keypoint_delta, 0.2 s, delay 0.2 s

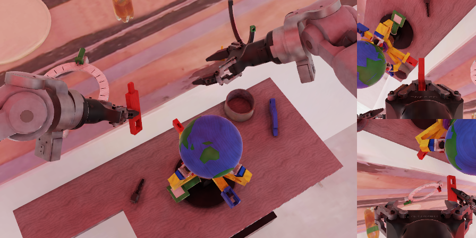R 49 718 492, -82 57 7, -33 -38 -86, 102. L -102 747 400, 51 77 39, -83 32 45, 14. Camera 882, 0 89 46, 100 0 0

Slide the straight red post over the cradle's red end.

R500500500499499496502502504 L536558538553446520523462520
